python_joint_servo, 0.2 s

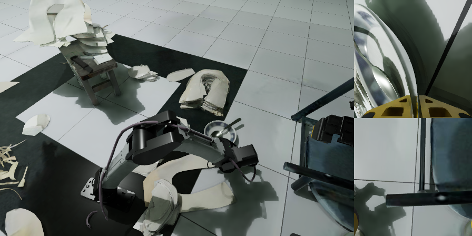R joints -4 73 95 -84 1 2, 259 -330 298, 46 -5 -89, -10 -99 0, 93. L joints -63 128 87 -30 -46 26, 321 -50 25, 75 14 -65, -64 -9 -76, 3. Camera -116 -7 701, 61 21 -77, 32 -95 -1
right.servo_j([-0.074, 1.278, 1.654, -1.472, 0.020, 0.028])
right.gripper.move(0.093)
left.servo_j([-1.100, 2.242, 1.516, -0.532, -0.807, 0.452])
left.gripper.move(0.003)

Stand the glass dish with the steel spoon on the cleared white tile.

left.servo_j([-1.140, 2.218, 1.508, -0.595, -0.821, 0.397])
left.gripper.move(0.000)
